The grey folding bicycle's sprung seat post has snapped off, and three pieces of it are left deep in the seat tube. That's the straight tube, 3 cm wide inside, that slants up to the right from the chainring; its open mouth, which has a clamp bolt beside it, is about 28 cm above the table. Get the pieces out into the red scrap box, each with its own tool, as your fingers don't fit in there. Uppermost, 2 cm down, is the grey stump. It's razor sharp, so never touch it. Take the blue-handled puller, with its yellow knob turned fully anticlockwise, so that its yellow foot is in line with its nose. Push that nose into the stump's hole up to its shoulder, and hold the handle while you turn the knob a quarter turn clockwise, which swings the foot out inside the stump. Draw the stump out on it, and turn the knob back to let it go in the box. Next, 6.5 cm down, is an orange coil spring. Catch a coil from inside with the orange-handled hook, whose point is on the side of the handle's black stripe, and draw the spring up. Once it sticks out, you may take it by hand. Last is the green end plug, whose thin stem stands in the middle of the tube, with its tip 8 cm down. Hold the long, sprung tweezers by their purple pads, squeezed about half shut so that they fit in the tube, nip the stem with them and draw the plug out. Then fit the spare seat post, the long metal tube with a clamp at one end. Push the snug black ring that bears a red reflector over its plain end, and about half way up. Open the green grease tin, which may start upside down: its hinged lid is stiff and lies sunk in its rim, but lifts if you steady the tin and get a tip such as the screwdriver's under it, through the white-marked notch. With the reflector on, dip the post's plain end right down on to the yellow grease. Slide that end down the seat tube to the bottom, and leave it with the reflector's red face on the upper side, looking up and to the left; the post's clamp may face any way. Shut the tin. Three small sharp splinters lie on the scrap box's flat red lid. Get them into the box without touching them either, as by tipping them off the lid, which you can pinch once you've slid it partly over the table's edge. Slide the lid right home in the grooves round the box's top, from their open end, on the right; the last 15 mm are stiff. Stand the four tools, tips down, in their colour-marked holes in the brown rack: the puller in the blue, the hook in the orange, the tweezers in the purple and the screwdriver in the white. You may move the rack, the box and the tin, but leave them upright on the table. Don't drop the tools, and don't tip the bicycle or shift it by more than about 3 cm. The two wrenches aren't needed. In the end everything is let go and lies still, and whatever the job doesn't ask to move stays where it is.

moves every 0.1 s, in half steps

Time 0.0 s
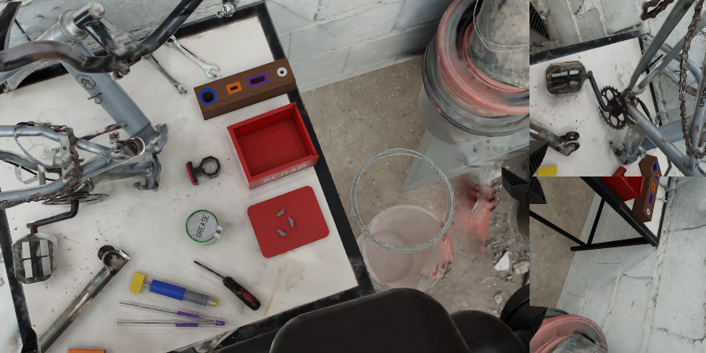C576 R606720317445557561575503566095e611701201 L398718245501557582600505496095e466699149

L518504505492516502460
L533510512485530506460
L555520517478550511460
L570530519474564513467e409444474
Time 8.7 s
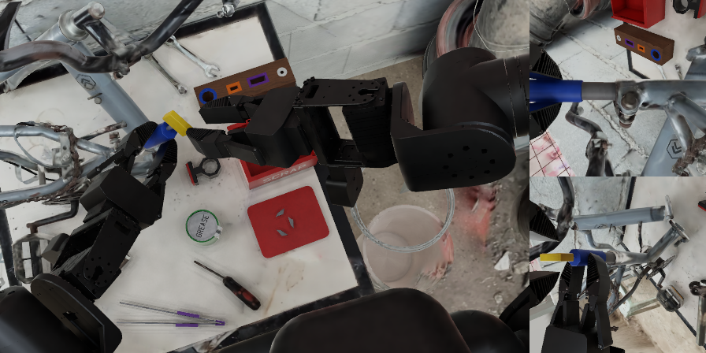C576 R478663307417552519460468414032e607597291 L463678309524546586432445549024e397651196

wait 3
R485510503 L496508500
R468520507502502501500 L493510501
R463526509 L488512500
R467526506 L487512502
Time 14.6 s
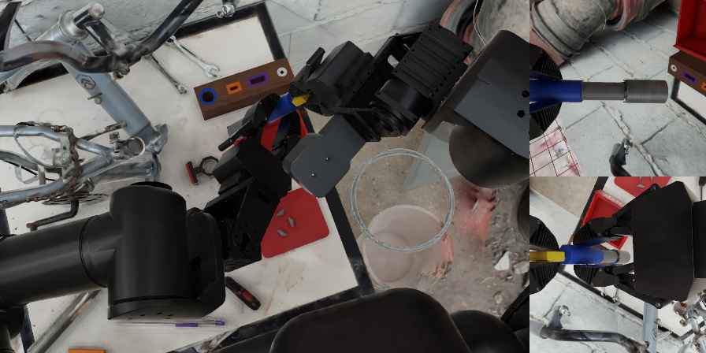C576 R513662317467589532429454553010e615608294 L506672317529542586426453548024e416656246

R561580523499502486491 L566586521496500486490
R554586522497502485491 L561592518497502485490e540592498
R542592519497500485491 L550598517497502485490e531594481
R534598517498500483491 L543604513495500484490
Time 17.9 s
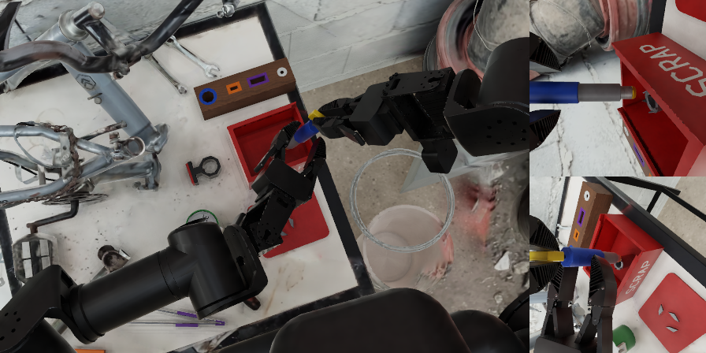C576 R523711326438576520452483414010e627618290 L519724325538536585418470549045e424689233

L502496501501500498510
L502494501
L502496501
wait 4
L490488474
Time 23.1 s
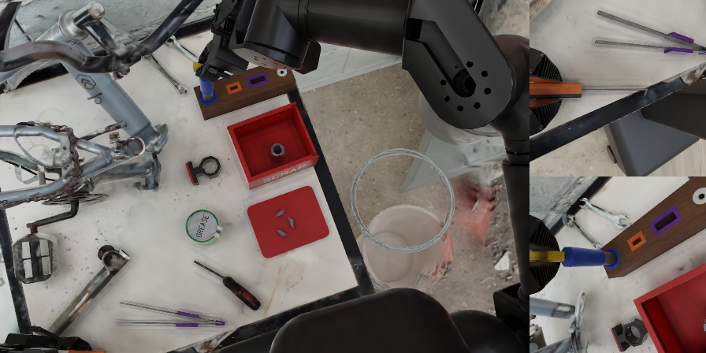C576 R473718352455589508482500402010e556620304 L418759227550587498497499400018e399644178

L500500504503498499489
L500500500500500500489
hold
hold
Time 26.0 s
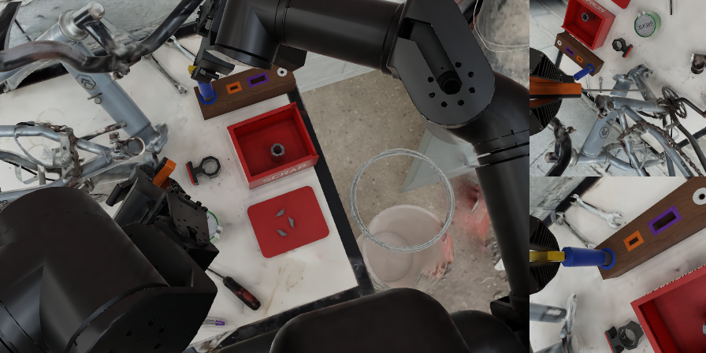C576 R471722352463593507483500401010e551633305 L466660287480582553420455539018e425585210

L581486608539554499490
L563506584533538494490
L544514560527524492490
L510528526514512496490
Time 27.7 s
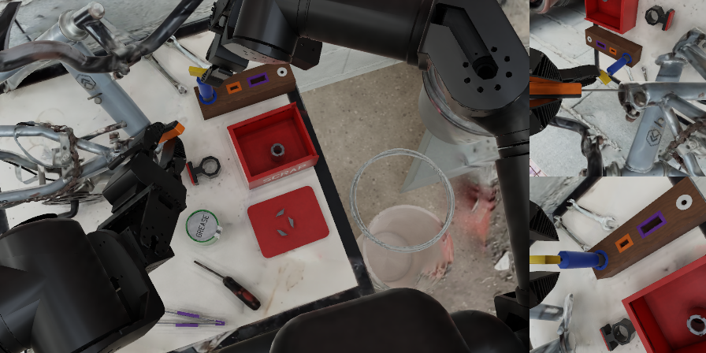C576 R478718351462592507482499402032e561631308 L465676307502564577433444548018e406609214

R579446483496504502500 L473540494
R587454489482526511500e616492515 L479530497
R587464492468546521500e623516510 L480528498
R581484500463558525500 L489516499
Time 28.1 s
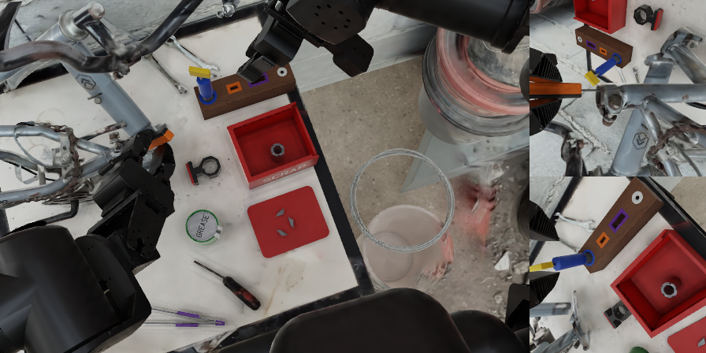C576 R495710350454589502460482410032e583630310 L461682307502565576432444549018e404614212

R575494501463560525500 L497508498
R566504501463558525500 L496498502
R563508506466558524500 L493494505
R559512506466560524500 L490492506
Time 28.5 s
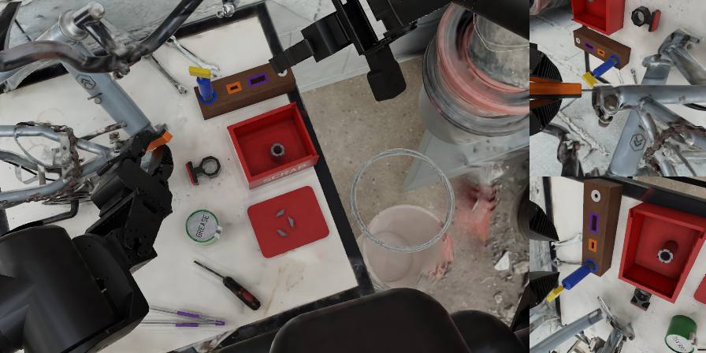C576 R508709351440580504433452443032e605638307 L460682307502565576432445549018e403615212

R557514505466560524500 L489490507
R557514505466560524500 L494492506
R557512505466558524500 L497494505
R560508504466558524500 L505488503
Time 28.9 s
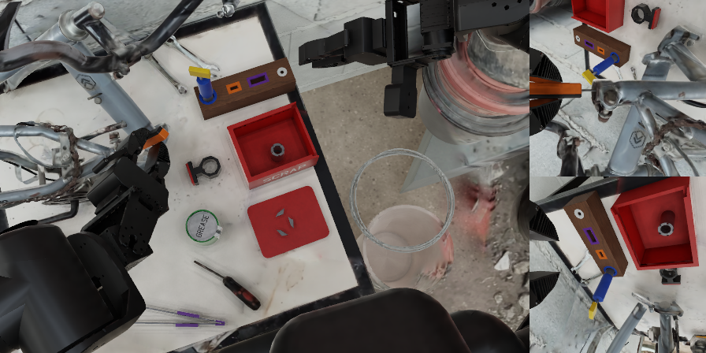C576 R518711353430571512428432483032e622644299 L459681307502565576432445549018e403615211

R560504504465558526500 L512480502
R563504499466560524500 L517472503
R568506497465560522500 L520468502
R573512484468558516500 L530456503
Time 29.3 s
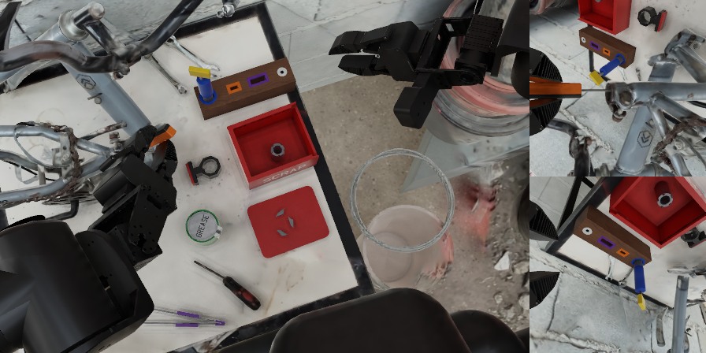C576 R533711356428562531448423536032e638646284 L463677307502566575432445549018e406610213

R579518478473560512500 L539446504
R561520470482544508500 L544438507
R543520469489528503500 L545438505
R520512481496514500500 L544436504
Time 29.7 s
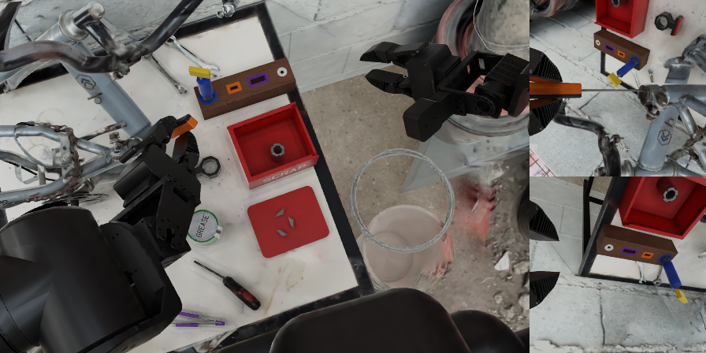C576 R545714353436563543465425556032e646645273 L471668307502566575432445549018e411602216

R503506490 L544436504
R498502496 L544438504
L544438504
L537446503
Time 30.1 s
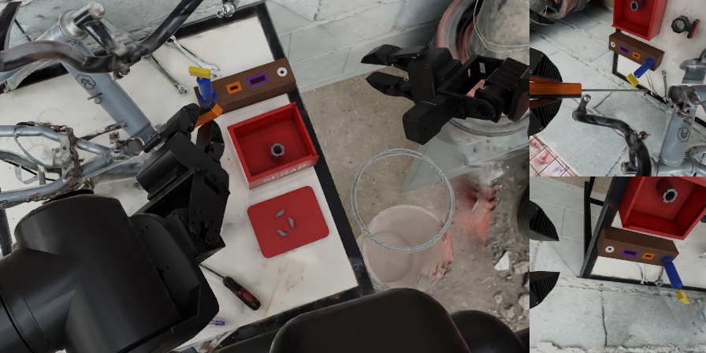C576 R545714352436563544465426557032e646645272 L481655307502565576432445549018e419593218

L530454503
L517474503
L505488503
hold
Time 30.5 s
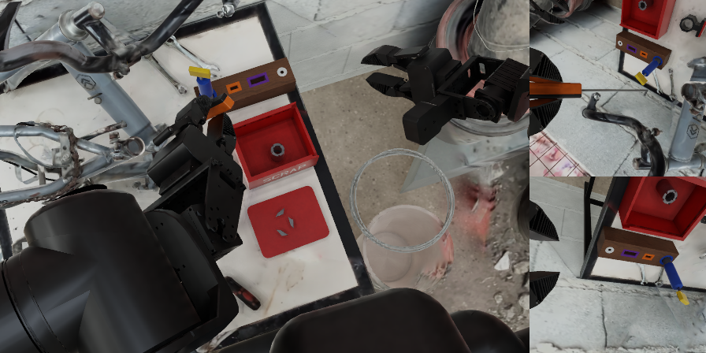C576 R545715351436564544465426557032e646645272 L484651307502565576432445549018e422590218

hold
L491512500
L482526499498502499490
L477538496
L475538495
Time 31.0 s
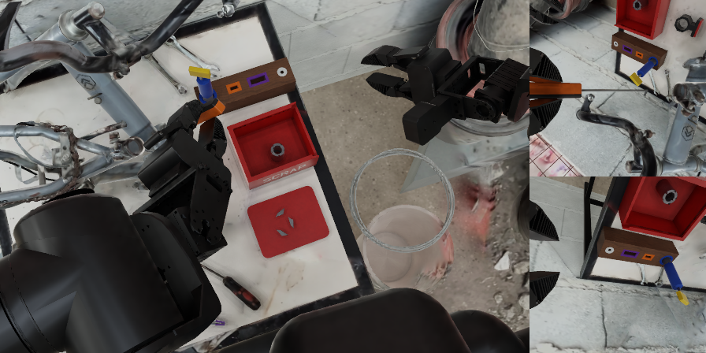C576 R545715351436564544465426557032e646645272 L481655307503565576433445550018e419592217

L475538495
L474538497
L474540497
L475540495498502499490
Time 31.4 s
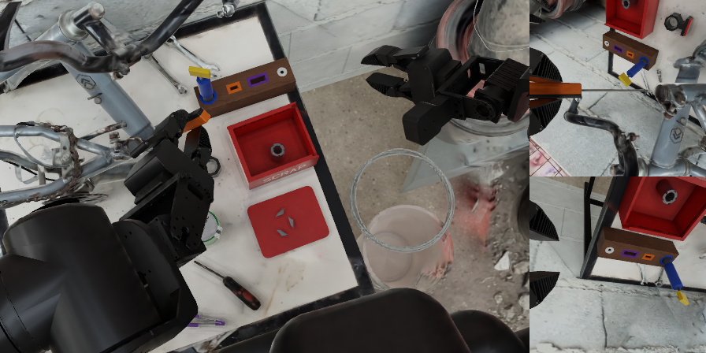C576 R545715351436564544465426557032e646645272 L475663307503565576433445550018e413599216

L470546497
L463552497
L458558497
L458558497
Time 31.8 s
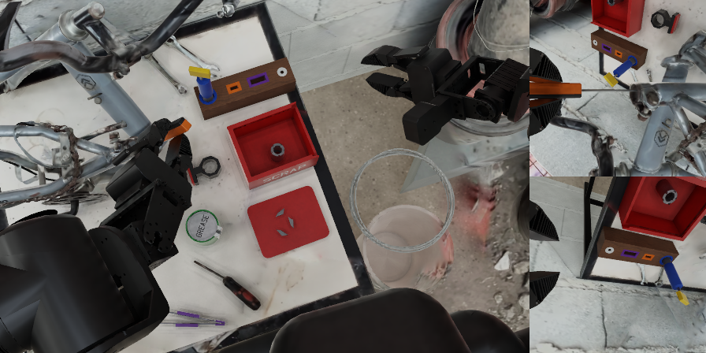C576 R545715351436564544465426557032e646645272 L467672307504565576433445550018e408607214

L465550496
L471542495
L477534496
L481530496
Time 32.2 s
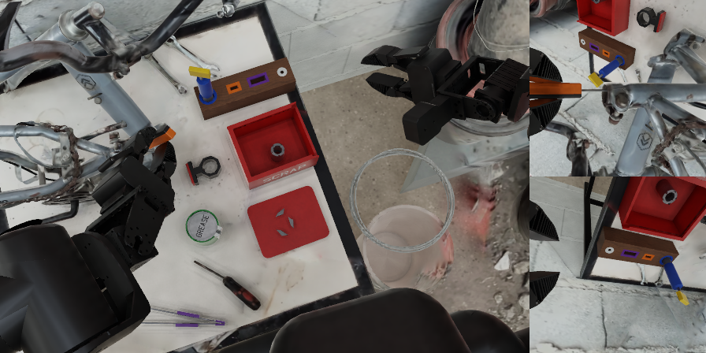C576 R545715351436564544465426557032e646645272 L462680307504565576433445550018e404613212

L490518497
L497506498
L496498502
L493494505
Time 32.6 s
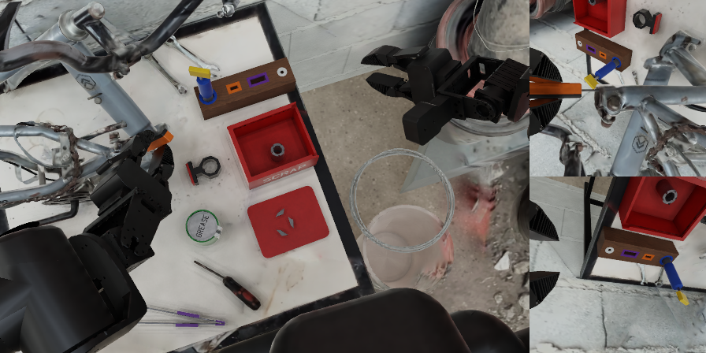C576 R545715351436564544465426557032e646645272 L461681306504566575433446551018e403615211

L490492506
L492490507
L494492506
L497494505
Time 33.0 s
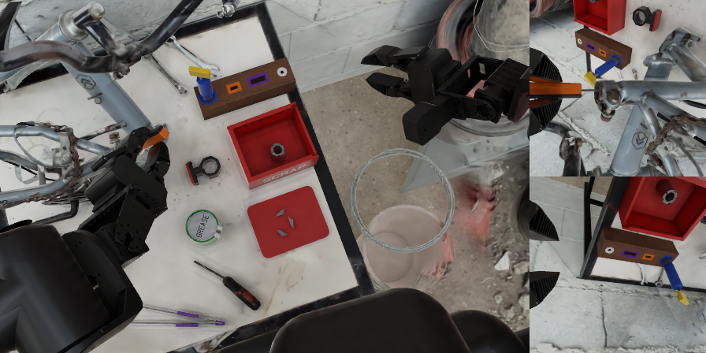C576 R545715351436564544465426557032e646645272 L459680307504566575433446551018e403614211

L506488501
L513480501
L524466502
L529460502
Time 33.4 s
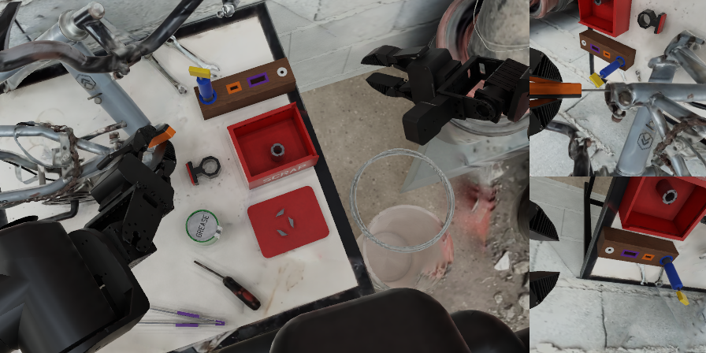C576 R545715351436564544465426557032e646645272 L463677307504566575433446551018e405611212

L539444504
L546436503
L552430506
L550430505
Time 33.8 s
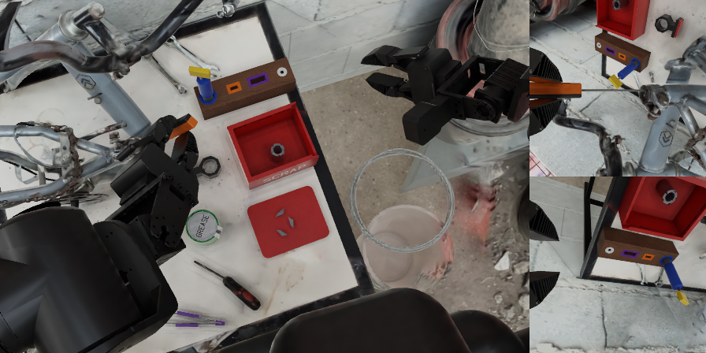C576 R545715351436564544465426557032e646645272 L472666307504567574433447551018e412601215

L551430503
L551430503
L545438502
L537446503
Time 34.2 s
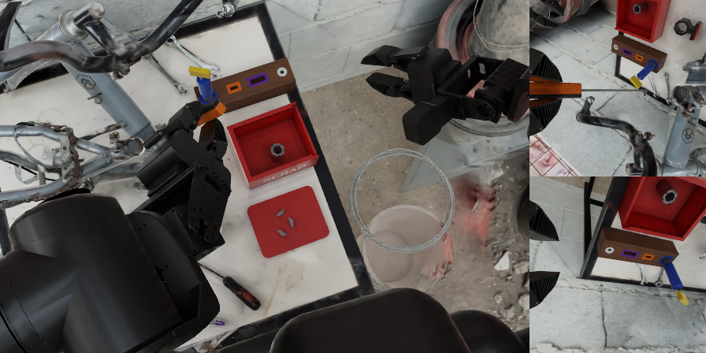C576 R545715351436564544465426557032e646645272 L481655307504566575433446551018e419592217

L519470504
L505486503
hold
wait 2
L487520499
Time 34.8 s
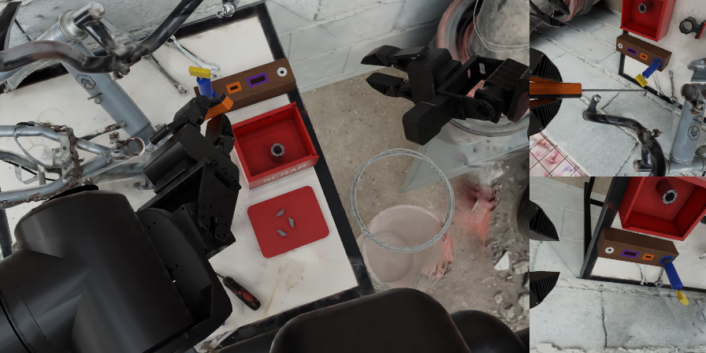C576 R545715351436564544465426557032e646645272 L483651307504565576433445550018e421590217

L471542498
L462562494
L463564493498502499490
L460564493
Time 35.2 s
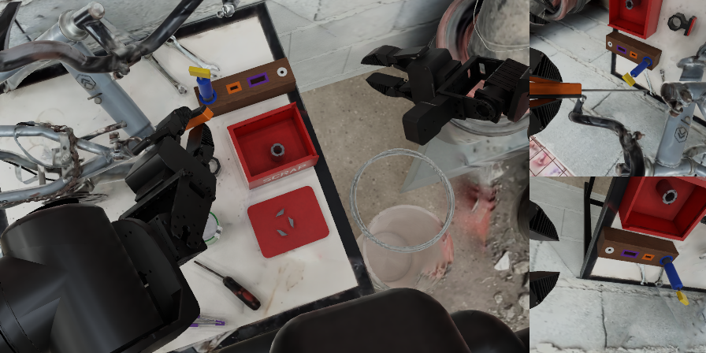C576 R545715351436564544465426557032e646645272 L476661307504565576433445551018e414598216

L460564493
L459562495
L459560495
L461556496
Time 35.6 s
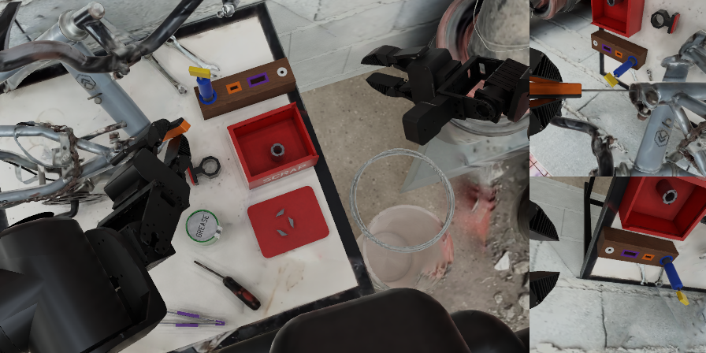C576 R545715351436564544465426557032e646645272 L468671307504565576434445551018e408606214

L465554496
L472542496
L480534495
L483526497
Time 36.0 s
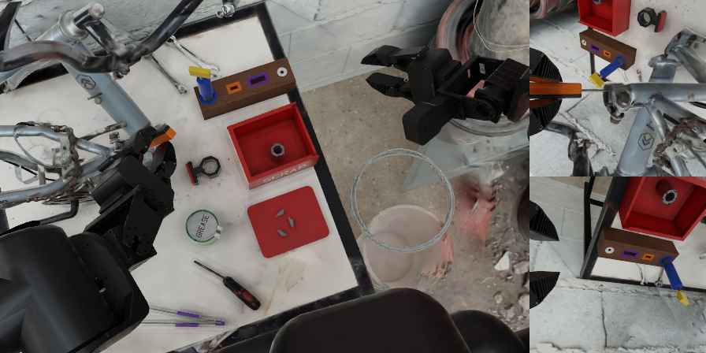C576 R545715351436564544465426557032e646645272 L462679307504565576433445551018e404613211

L486524497
L493516496
L498508496
hold
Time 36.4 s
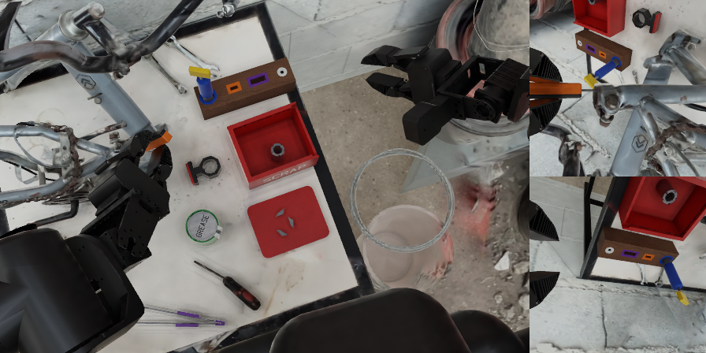C576 R545715351436564544465426557032e646645272 L460682306504566575433446551018e403615210

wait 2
L499502502
L497502505
L495502504
L495502504
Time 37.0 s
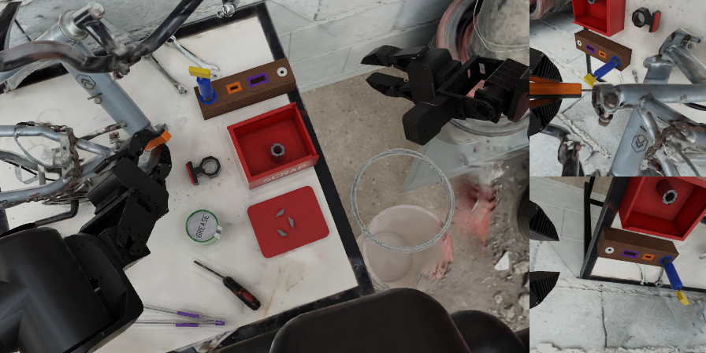C576 R545715351436564544465426557032e646645272 L460682307505566575433446551018e403615210

L496502502
hold
L496498502
L494496503
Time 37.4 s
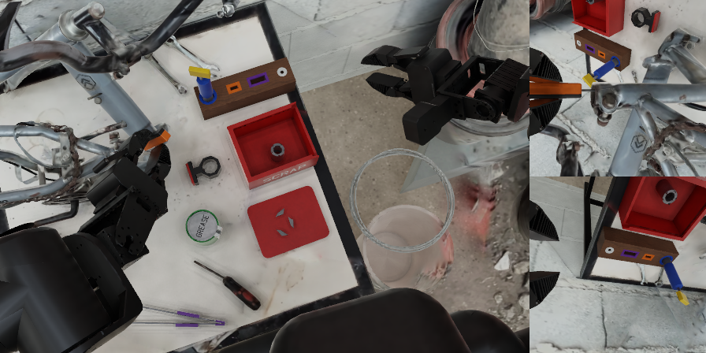C576 R545715351436564544465426557032e646645272 L460682307505566575433446552018e403616210

L493494505
L492494507
L493496505
L496498502
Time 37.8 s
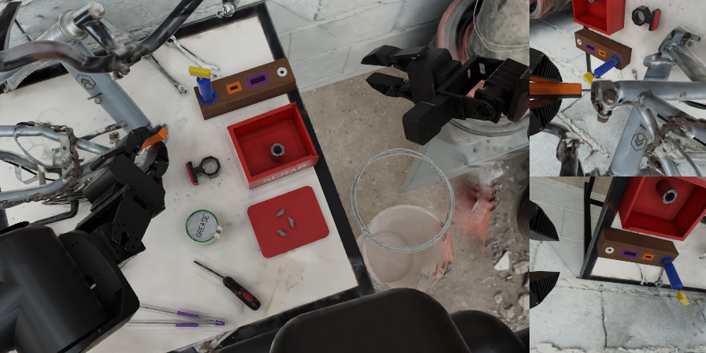C576 R545715351436564544465426557032e646645272 L459682308505566575433446552018e403616210

hold
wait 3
L497498501499498502490
L496498502
hold
